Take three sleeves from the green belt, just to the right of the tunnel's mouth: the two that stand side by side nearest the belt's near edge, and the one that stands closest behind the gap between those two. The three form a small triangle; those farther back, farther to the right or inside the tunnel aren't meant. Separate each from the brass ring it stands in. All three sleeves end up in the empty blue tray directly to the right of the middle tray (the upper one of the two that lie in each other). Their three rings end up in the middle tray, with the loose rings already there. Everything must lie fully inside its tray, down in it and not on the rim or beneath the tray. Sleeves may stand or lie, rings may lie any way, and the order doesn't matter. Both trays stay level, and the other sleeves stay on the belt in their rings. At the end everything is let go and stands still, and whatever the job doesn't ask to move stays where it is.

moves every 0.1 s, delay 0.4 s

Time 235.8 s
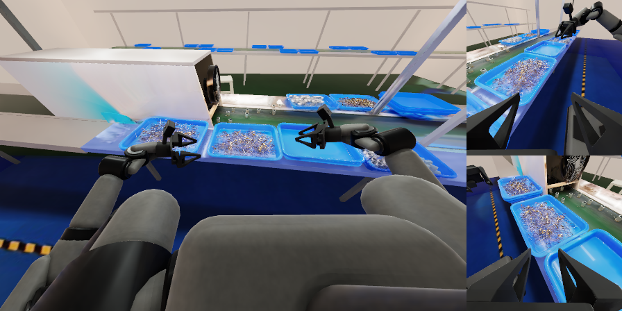C546 R565587361428548550557500582047e608583251 L463590346591526533535500406089e420588239

B518508501
B518508501
B518508500
B518508500
B518508501
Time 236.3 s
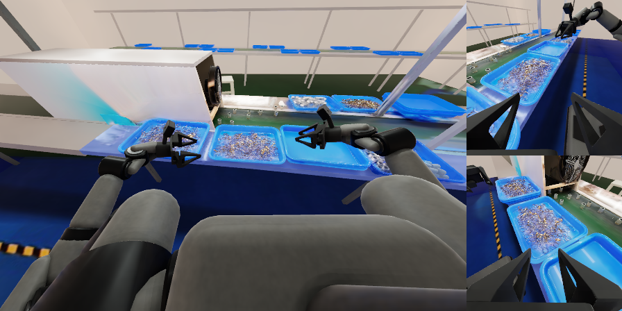C546 R566589363428548550557500582047e609585253 L464592348591526533534500406089e420590241

B518508501
B518508501
B518508501
B518508501
B518508501
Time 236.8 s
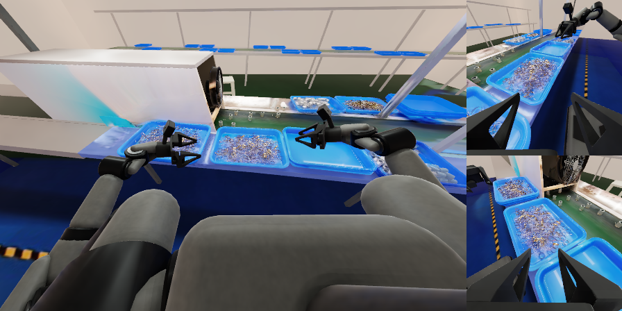C546 R566589362428548551558500581047e608585251 L464592348591526532534500406089e420590242

B518508500
B518508501
B518508501
B518507501
B518507501
